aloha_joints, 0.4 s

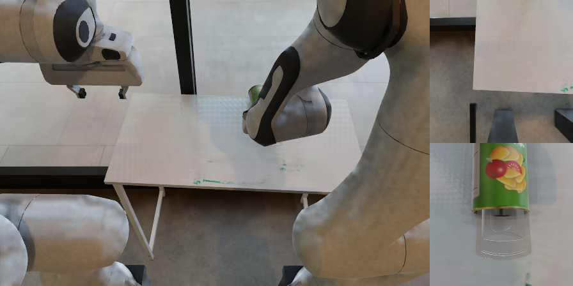R joints 7 12 2 -156 -5 175 55, 414 -176 118, 12 2 -99, 7 -100 -1, 0. L joints -1 -39 -1 -158 0 120 44, 330 243 357, 1 1 -100, -1 -100 -1, 78. Camera -197 -17 834, 63 2 -78, 1 -100 -1
[-0.014, -0.685, -0.019, -2.761, 0.004, 2.086, 0.768, 1.00, 0.117, 0.215, 0.039, -2.719, -0.083, 3.053, 0.960, 0.00]

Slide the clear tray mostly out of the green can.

[-0.014, -0.685, -0.019, -2.761, 0.004, 2.086, 0.768, 1.00, 0.104, 0.388, 0.034, -2.555, -0.095, 3.060, 0.939, 0.00]
